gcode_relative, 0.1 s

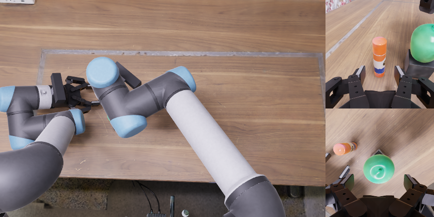R 494 196 165, 0 0 -100, -64 -77 0, 85. L 569 284 74, 24 -83 -50, -96 -28 0, 50. Camera 158 49 1246, 30 0 -95, 2 -100 0

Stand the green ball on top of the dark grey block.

M2
